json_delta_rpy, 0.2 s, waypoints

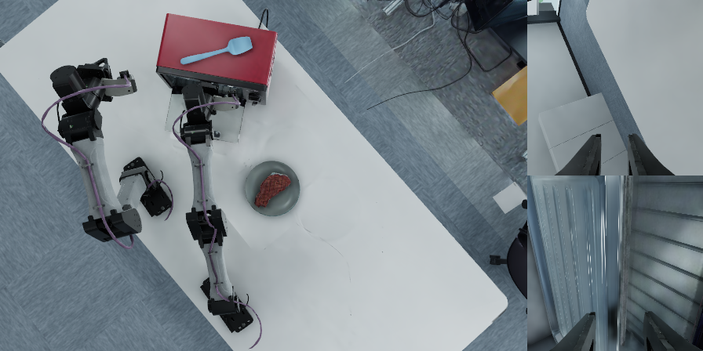R 365 362 125, 56 57 -61, -43 -43 -79, 27. L 149 510 308, 50 64 -58, -38 -44 -81, 15. Camera 286 -36 1358, 3 6 -100, 81 -58 0

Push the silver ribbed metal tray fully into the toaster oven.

{"right": {"position": {"x": 4.6, "y": 3.1, "z": 9.2}, "rotation": {"roll": 4.4, "pitch": -4.4, "yaw": -0.8}, "grip": 0.41}, "left": {"rotation": {"roll": 0.1, "pitch": 0.0, "yaw": 0.0}}}
